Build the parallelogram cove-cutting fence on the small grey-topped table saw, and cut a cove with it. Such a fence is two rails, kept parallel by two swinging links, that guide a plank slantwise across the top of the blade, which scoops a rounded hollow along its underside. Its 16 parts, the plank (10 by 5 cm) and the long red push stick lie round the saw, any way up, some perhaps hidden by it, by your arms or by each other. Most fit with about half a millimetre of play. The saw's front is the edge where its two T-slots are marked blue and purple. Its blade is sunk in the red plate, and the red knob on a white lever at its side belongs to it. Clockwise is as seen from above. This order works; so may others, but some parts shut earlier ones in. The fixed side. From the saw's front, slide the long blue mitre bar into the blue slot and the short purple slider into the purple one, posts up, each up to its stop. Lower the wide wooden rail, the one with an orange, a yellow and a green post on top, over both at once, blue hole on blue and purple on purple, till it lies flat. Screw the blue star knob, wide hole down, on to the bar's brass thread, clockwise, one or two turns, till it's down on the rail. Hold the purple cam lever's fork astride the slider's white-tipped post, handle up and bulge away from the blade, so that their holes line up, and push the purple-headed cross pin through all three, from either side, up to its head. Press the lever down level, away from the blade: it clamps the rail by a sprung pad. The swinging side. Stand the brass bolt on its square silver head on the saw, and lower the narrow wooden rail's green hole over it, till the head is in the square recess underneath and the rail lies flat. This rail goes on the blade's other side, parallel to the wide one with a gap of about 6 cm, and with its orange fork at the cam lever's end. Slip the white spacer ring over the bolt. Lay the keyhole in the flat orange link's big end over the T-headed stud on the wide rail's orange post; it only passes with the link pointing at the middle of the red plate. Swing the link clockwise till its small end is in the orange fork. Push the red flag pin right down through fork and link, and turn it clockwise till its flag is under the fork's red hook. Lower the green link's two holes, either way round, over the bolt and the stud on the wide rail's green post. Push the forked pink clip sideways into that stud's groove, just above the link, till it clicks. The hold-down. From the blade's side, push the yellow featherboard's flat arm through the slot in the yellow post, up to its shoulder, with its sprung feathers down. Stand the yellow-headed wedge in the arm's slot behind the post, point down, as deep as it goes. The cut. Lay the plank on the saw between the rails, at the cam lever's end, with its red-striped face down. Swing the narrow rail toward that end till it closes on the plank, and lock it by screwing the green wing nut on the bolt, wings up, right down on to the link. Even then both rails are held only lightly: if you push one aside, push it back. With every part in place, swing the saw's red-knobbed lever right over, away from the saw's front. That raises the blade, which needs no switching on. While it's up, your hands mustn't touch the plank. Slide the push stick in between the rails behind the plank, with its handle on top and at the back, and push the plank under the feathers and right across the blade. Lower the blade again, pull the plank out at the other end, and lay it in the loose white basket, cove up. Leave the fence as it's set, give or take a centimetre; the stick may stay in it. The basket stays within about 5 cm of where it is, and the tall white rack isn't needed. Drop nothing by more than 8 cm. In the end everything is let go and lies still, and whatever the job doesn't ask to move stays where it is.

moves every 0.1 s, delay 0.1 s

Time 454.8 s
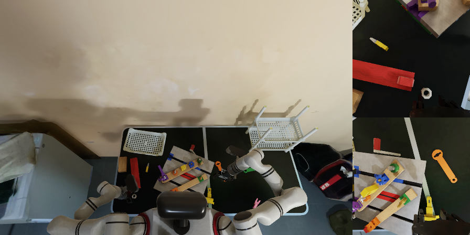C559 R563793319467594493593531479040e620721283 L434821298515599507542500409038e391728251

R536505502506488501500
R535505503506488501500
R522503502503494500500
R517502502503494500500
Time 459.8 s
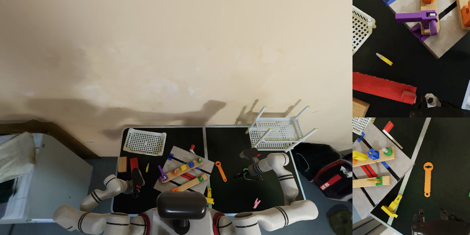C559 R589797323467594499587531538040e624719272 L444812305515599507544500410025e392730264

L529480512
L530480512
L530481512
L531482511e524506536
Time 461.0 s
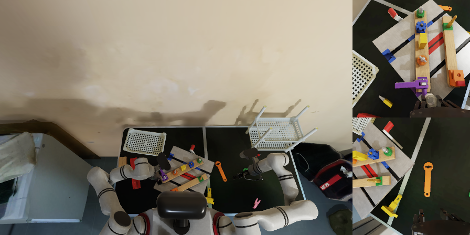C559 R589797323467594499587531538040e624719272 L479792319515598508545500411025e419729304

L533487506
L533488506
L534488506
L534489505
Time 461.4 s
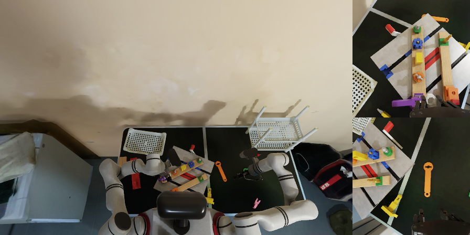C559 R589797323467594499587531538040e624719272 L491787322515598508544500410025e430726311

L534489504
L535490504
L535491504
L536492503
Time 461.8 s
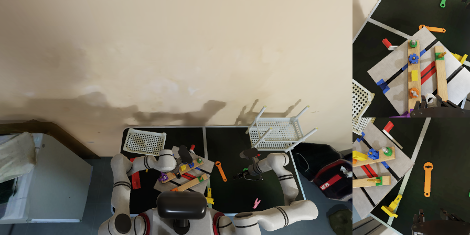C559 R589797323467594499587531538040e624719272 L505783325515599508544500410025e445721316

L536492502
L537494501
L537495500
L537498498
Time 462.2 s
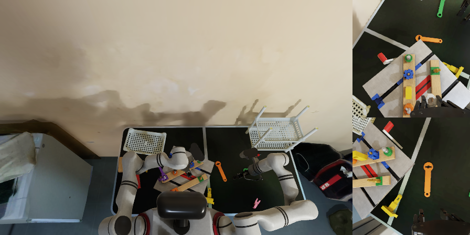C559 R589797323467594499587531538040e624719272 L519780326515599508545500410025e458717316

L537500497
L535506495500500500490
L531509493
L519507494
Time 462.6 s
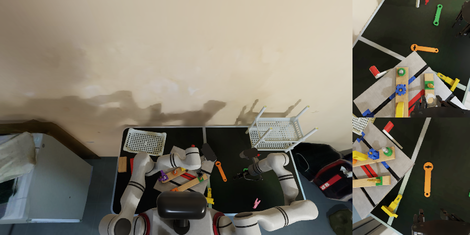C559 R589797323467594499587531538040e624719272 L533782326515599508545500411025e469714314

L511511495
L507515496
L506516494
L505513495
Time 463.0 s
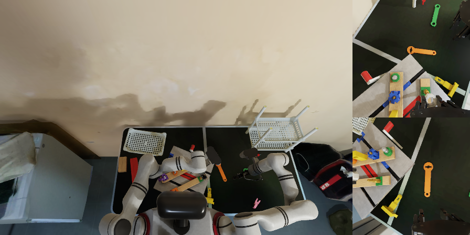C559 R589797323467594499587531538040e624719272 L538786324515599508544500410025e474715312

L503508497e499495502
L501507498e497493503
L500505501
L500506500
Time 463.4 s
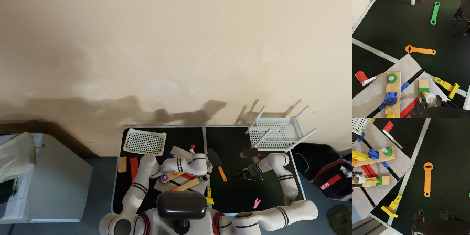C559 R589797323467594499587531538040e624719272 L539790323515599508544500410026e474715312

L500507500
L500508499
L500508499
L500505499e498495502
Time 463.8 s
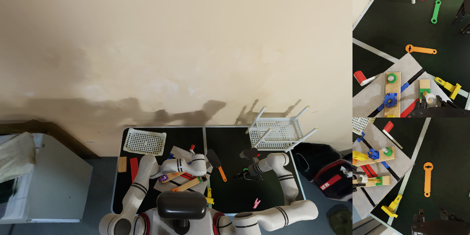C559 R589797323467594499587531538040e624719272 L539792323515599508545500411026e474716312

L500502500e498493503
hold
hold
hold
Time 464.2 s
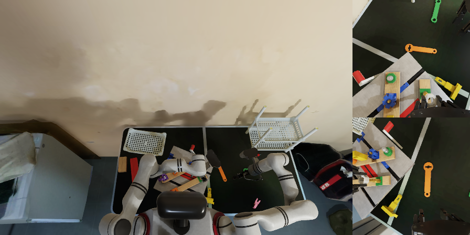C559 R589797323467594499587531538040e624719272 L539793323515599508544500410026e473715313

hold
L501503500
L501506500500499499490
L500505499
L500505499
L501506499e500496501
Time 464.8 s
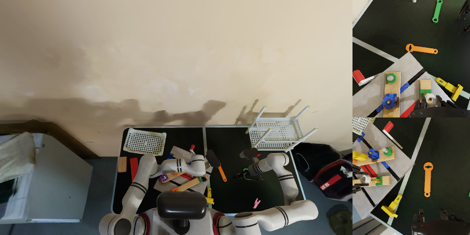C559 R589797323467594499587531538040e624719272 L539795323516598508546500411026e473716313

L500508499e500496501
L500506500
L500505500
L500506500
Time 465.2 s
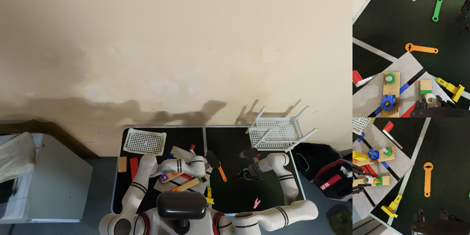C559 R589797323467594499587531538040e624719272 L539797323516598508545500411026e473715313

L500508499
L500508499
L500508499e501497500
L500505500e501494501
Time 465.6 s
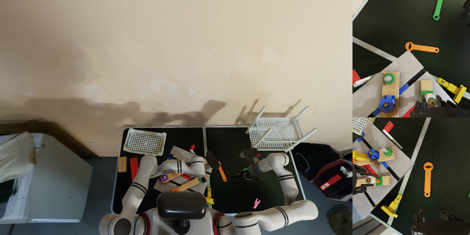C559 R589797323467594499587531538040e624719272 L539800323516598508545500411026e473716313

L500504500
L501505500
L500505500
L500506499
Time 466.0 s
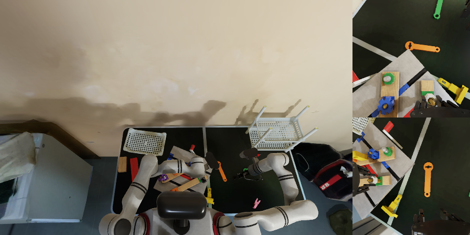C559 R589797323467594499587531538040e624719272 L539802323516598508545500411026e473716313

L500507500
L500508499e502497500
L500508499e502496500
L500506500
